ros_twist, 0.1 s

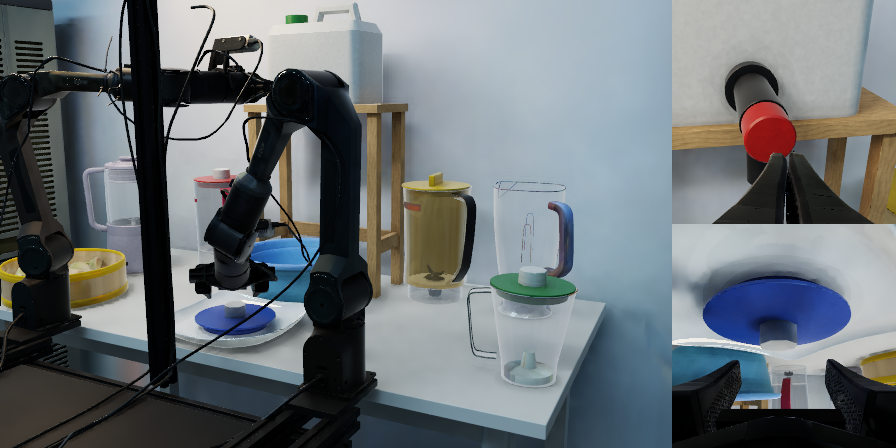R 142 -5 80, 63 48 -61, -59 81 3, 73. L 311 16 437, 97 -23 0, -23 -97 0, 0. Camera -817 -725 421, 87 46 -18, 47 -88 -1

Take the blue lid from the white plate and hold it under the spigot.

right_twist: {linear: {x: 0.000, y: 0.000, z: 0.000}, angular: {x: 0.00, y: 0.00, z: 0.00}}
right_gripper: {position: 0.074}
left_twist: {linear: {x: 0.000, y: 0.000, z: 0.000}, angular: {x: 0.00, y: 0.00, z: 0.00}}
left_gripper: {position: 0.000}
